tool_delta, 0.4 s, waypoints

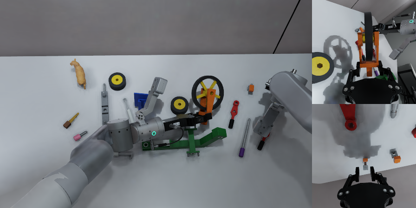R 381 995 531, 24 87 44, -88 0 47, 28. L 136 978 440, 90 25 35, 40 -79 -46, 44. Camera 1052, 0 90 44, 100 0 0

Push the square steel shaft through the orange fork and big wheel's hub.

R501503539500500500501 L500500500500500500456
